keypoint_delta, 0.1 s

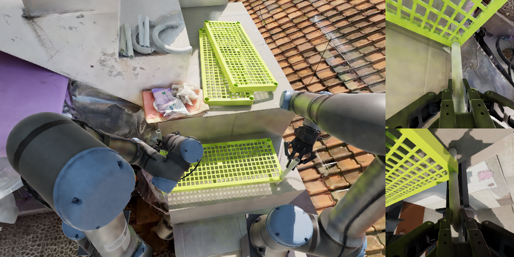R 403 851 400, -41 63 -66, 86 2 -51, 18. L -141 840 522, -45 69 56, -78 0 -63, 19. Camera 1019, 0 82 57, 100 0 0

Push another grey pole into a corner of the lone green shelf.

R500504500517500489485499508 L500500500514500512486500489
